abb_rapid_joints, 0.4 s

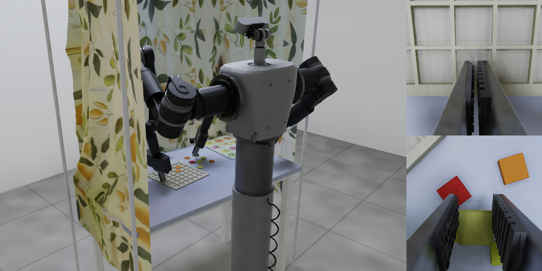R joints 136 -88 -118 -76 31 97 -21, 521 -100 47, 23 26 -94, 80 -61 2, 24. L joints -28 100 77 -104 146 11 103, 424 181 21, 3 -24 -97, -99 -10 0, 3. Camera -1028 1153 875, 72 -61 -34, -65 -76 0
T_ROB_R: MoveAbsJ [136.4,-87.8,-118.0,-76.0,30.7,96.9,-21.3], vmax, fine, tool0;
T_ROB_R: g_MoveTo 24.4;
T_ROB_L: MoveAbsJ [-27.7,99.5,76.8,-103.6,146.1,10.7,102.7], vmax, fine, tool0;
T_ROB_L: g_MoveTo 3.2;

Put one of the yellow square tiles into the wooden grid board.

T_ROB_R: MoveAbsJ [133.1,-90.0,-122.5,-80.5,39.0,95.5,-40.9], vmax, fine, tool0;
T_ROB_R: g_MoveTo 19.3;
T_ROB_L: g_MoveTo 1.3;
